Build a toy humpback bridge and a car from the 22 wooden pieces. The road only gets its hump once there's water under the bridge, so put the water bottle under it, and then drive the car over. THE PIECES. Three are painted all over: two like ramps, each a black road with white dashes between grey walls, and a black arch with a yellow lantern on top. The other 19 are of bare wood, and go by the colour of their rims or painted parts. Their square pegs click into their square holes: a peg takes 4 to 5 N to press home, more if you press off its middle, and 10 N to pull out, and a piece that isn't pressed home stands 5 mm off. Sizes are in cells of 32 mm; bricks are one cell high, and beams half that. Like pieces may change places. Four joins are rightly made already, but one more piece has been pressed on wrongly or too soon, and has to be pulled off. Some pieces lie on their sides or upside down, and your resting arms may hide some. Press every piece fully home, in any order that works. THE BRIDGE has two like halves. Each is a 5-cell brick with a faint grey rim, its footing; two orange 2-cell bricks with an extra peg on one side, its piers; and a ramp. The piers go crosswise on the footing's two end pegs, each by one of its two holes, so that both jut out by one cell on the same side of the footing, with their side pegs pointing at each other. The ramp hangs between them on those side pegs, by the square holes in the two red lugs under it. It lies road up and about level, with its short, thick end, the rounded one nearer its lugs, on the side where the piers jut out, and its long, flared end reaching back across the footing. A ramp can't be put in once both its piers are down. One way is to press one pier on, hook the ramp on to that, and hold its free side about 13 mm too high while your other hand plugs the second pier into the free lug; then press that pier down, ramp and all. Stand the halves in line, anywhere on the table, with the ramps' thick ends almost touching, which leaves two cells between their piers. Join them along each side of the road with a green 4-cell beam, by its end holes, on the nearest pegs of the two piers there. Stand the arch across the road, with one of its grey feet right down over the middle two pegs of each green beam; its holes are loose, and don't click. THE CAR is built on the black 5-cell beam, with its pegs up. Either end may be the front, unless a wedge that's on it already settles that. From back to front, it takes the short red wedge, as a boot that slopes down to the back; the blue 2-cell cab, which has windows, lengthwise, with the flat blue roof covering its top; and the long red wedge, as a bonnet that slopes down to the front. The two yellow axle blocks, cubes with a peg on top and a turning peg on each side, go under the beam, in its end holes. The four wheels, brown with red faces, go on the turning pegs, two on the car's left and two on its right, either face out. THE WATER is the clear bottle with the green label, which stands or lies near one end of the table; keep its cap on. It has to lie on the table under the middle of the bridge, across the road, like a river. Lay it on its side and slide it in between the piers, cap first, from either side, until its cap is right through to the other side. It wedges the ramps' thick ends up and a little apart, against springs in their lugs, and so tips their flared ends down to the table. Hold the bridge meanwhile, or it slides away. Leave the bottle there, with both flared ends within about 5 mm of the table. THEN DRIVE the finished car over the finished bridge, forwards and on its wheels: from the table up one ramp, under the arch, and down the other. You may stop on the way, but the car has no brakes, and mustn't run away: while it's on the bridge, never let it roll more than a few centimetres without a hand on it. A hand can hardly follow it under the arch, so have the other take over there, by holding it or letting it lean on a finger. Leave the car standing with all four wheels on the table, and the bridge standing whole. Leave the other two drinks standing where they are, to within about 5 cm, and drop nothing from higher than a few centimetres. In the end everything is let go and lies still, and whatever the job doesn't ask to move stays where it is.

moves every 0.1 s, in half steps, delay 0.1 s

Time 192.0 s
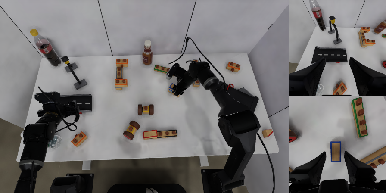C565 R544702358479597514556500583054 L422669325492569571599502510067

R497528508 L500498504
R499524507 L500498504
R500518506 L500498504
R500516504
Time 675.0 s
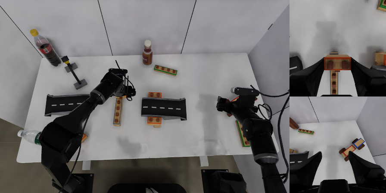C565 R591670329507568573599500490079 L474697349500596527600501494063

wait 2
L504502498
L506504498
L504506498
L504508498
L503506497
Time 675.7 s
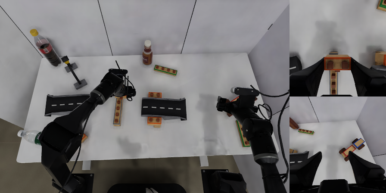C565 R591670329507568573599500490079 L474698349501596527600501494063

L503504497
hold
hold
hold
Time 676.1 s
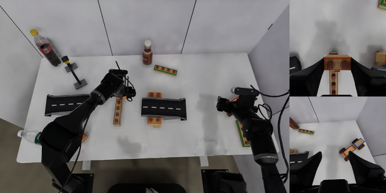C565 R591670329507568573599500490079 L474698349501596527600501494063

hold
L504500498
L503502501
L502502499
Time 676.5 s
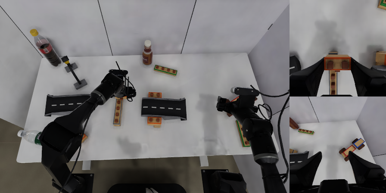C565 R591670329507568573599500490079 L475698348501596527600501494063

L502504499
L500504500
L500504500
L500504500
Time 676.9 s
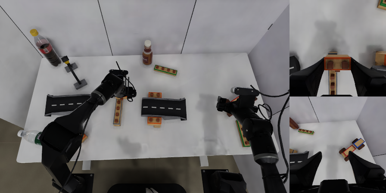C565 R591670329507568573599500490079 L475699349501596527600501494063

L500506500
L500506500
L500508500
L497510499
L497512499
L497514499
L497512499
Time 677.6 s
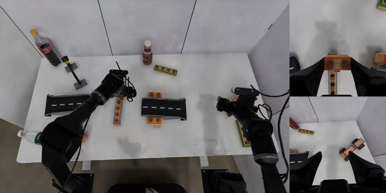C565 R591670329507568573599500490079 L475699349501596527600500494063

L497512499
L497512499
L497512499
L497510499
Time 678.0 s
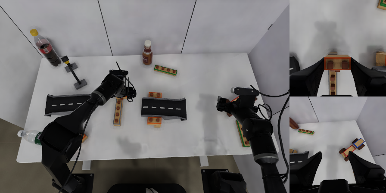C565 R591670329507568573599500490079 L475699349501596527600501493063

L497504499
L497502499
L497502499
L496502500
L497502499
L497504499
L497502499
L497502499
L497502499
L497502499
L498510494496500502490
L498516490494500502490
L495520489493498503490
L495524487491498504490
L494526485491498506490
L494528485491498506490
L494526485491500504490
